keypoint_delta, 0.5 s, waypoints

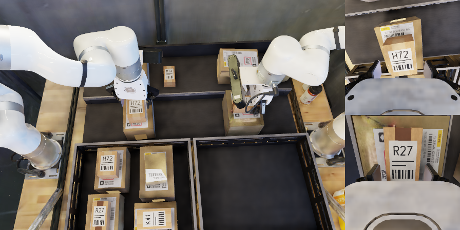R 269 814 437, -2 100 0, -1 0 100, 69. L -138 785 419, -2 99 -10, 100 1 -8, 81. Camera 988, -1 90 43, 100 2 0

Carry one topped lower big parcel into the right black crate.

R543501501489498496489499505 L600501479503499488546500612
